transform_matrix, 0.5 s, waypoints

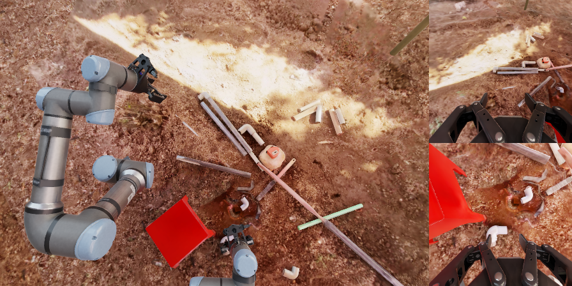R 290 -201 129, 7 17 -98, 94 -35 0, 69. L 375 446 457, 49 0 -87, 1 -100 1, 88. Camera 260 -91 1320, 18 25 -95, 81 -58 0
right matrix: 0.347 0.935 0.070 0.290 0.919 -0.354 0.174 -0.201 0.188 0.004 -0.982 0.129; gripper: 0.069
left matrix: 0.871 0.015 0.490 0.375 0.016 -1.000 0.002 0.446 0.490 0.006 -0.871 0.457; gripper: 0.088

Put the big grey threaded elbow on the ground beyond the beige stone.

right matrix: 0.388 0.920 0.064 0.226 0.905 -0.393 0.164 -0.231 0.176 -0.005 -0.984 0.082; gripper: 0.063
